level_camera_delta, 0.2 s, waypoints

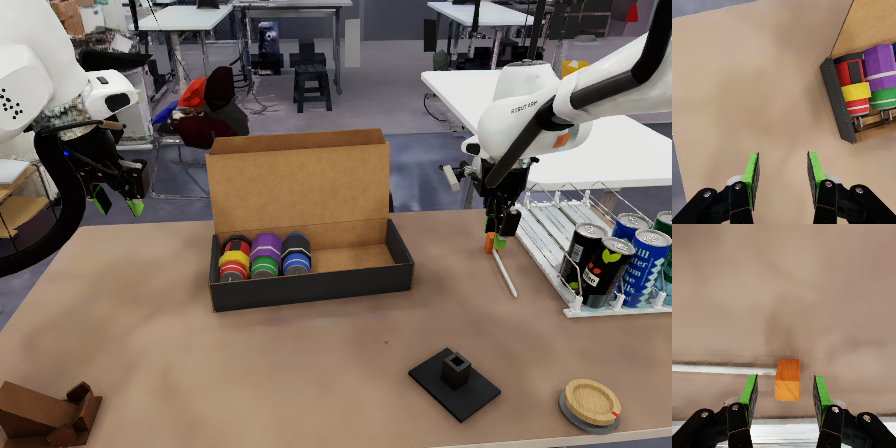R 325 525 821, 1 100 0, -1 0 100, 55. L -337 361 651, 4 94 34, 99 0 -11, 45. Camera 564, 0 52 86, 100 0 0

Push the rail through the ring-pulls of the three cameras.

R500499500500501500455 L500500500500500500499
